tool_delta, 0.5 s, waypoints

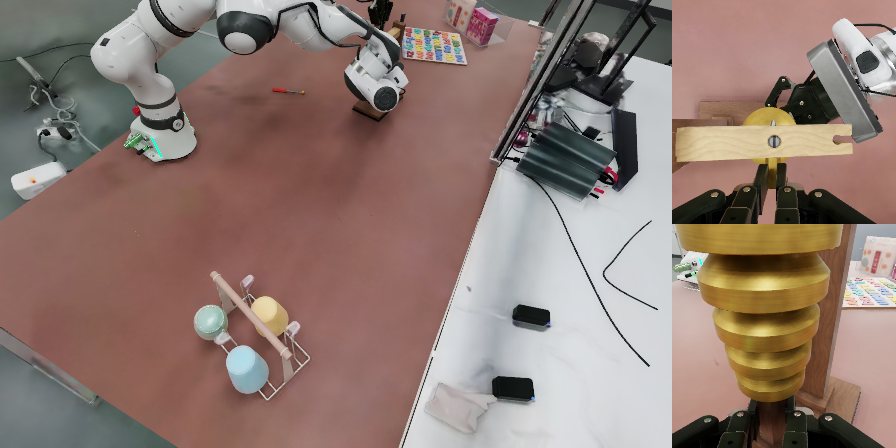R 209 766 1213, 7 42 90, 100 -1 -8, 23. L 185 580 1231, 7 97 -25, -56 -17 -81, 13. Camera 859, 6 80 59, 100 -7 0

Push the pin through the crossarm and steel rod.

R500500500500500500526 L501500501500500500521
